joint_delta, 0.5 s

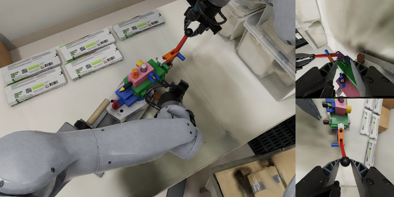R joints 27 -64 -94 -53 77 -36 50, 547 -352 195, 20 27 -94, 95 18 26, 27. L joints 11 -94 26 -90 21 55 -31, 434 -212 125, 73 -39 -56, -17 69 -71, 33. Camera 117 23 809, 41 -21 -89, -47 -89 0

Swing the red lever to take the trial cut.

R500500500500500500500473 L555518481508567509508501
